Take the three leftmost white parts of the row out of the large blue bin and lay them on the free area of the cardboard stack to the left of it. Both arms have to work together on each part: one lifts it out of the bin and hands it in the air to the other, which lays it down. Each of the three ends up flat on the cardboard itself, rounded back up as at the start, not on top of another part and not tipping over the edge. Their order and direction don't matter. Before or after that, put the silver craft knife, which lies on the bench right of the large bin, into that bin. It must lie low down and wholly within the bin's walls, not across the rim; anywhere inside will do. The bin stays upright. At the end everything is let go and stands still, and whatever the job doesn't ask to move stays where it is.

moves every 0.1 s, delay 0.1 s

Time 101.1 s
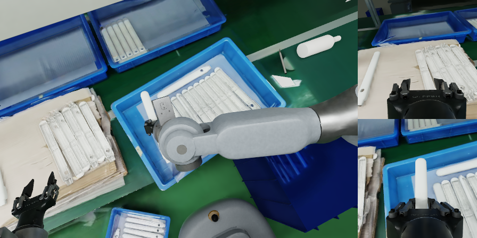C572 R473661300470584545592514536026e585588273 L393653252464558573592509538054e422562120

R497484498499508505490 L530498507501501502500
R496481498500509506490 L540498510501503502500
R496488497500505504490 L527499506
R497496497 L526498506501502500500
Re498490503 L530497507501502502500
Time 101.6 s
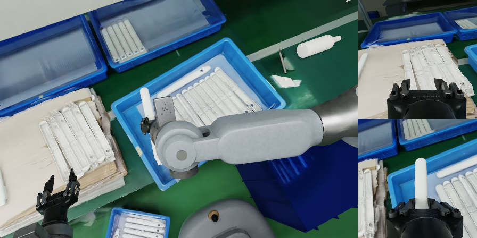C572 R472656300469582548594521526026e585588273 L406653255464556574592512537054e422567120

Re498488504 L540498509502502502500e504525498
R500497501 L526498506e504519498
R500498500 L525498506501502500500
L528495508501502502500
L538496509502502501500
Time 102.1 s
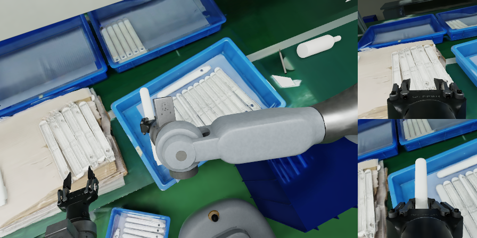C572 R471656300469582548594521526026e584586274 L421653257464555576593514534054e424576120

Re498490503 L525497506
Re498489503 L525497506501502501500
R500498502 L529496508501502503500
L539498509
L524497506
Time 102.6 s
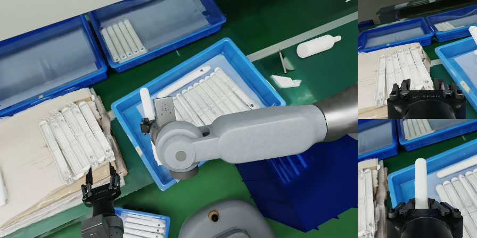C572 R472656300469582548594520526026e584584274 L437653260465553577594516531054e427588122

L524496506502502501500
L529496507502502503500e512529505
L539498508e515535508
Re497492502 L523498505
Re497491502 L522496506501502501500
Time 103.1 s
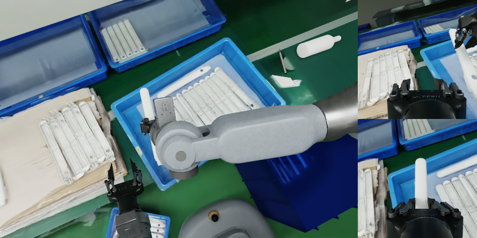C572 R472656299469582547594521526026e584583274 L451653262466551579594517529054e432602126

L528496507501502503500
L538498508501502501500
L524498505
L522499508501501501500
L526501513e509518522
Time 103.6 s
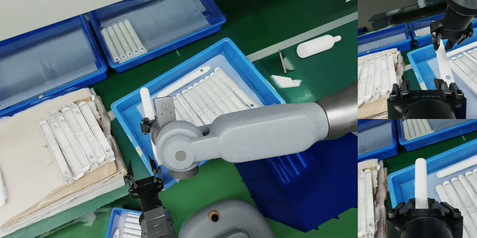C572 R472656300469582548594521526026e584581275 L464652265466549580594521527054e437612132

L530504513501501500500e509518525
L518502509
L508506511
L501507515
Re497494501 L499507514e496499517
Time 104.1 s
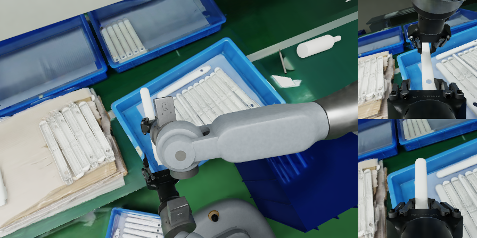C572 R472656300469582548594521526027e584581275 L474655271467548581594520526054e441618140

Re497494501 L499507511e494496516
L498504509
L498504508
L500503508
L499503507e495496510
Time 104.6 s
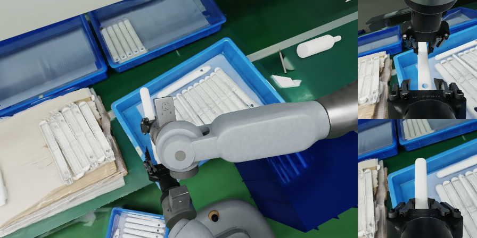C572 R472656300469582548594521526027e583580275 L474658276467549581594521527054e441619146

L500503507e494494511
L497501506
L497501503
hold
hold
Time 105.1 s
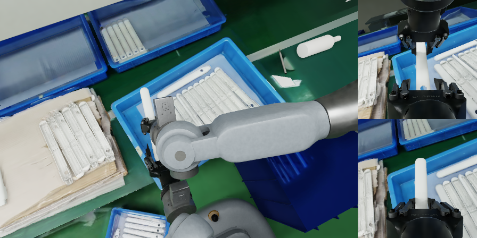C572 R472656300469582548594521526027e583580275 L474659278467549581594521526054e440618149

hold
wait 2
L500500500500500500460
L501500500500500500460
L501500500500500500460
L500500500500500500473
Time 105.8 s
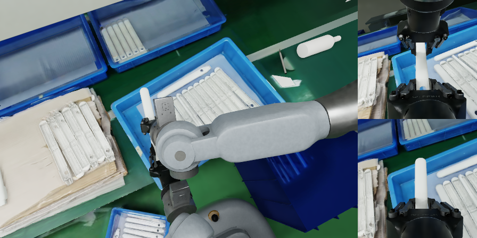C572 R472656300469582548594521526027e583580275 L474659278467549581594521526027e440618149

R500500500500500499519 L500500500500500500473
R500500500500500500519 L500500500500500500473
R500500500500500500516
R501501501500500500506
hold
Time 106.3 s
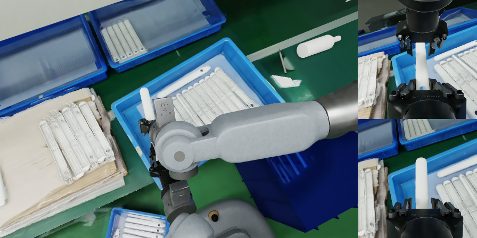C572 R471656299469582548594521526044e583579275 L474659278467549581594521526027e440618149

hold
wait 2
R503486499
R507471498
R504474499 Le494493505
R500488499 L485500497500499499490e486485498
